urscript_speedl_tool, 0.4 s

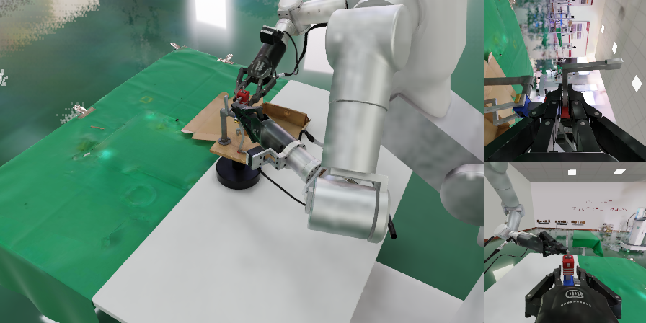R 5 741 1050, -43 33 -84, -89 -2 45, 43. L -12 712 978, -58 0 82, 3 -100 2, 7. Camera 1033, 0 68 73, 100 0 0

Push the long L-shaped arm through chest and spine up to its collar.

speedl(in_tool([0.000, 0.000, 0.000, 0.00, 0.00, 0.00]), a=5) # right
rq_move(162) # right
speedl(in_tool([-0.022, 0.000, 0.012, 0.00, 0.00, 0.00]), a=5) # left
rq_move(255) # left
